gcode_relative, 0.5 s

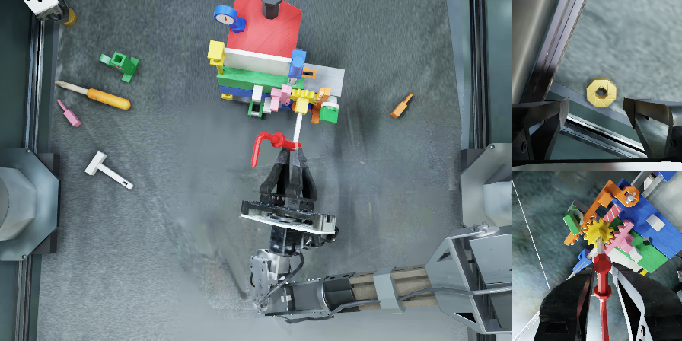R 70 -52 159, 99 -15 3, 14 75 -64, 17. L 375 380 43, -1 1 -100, -90 -44 0, 54. Camera 2 -2 719, 8 1 -100, -1 -100 -1

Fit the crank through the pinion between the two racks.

T1 G91 G1 X7.8 Y-1.2 Z0.1 A0.0 B0.0 C0.0 S0.0
T2 G91 G1 X0.0 Y0.0 Z0.0 A0.0 B0.0 C0.0 S54.5
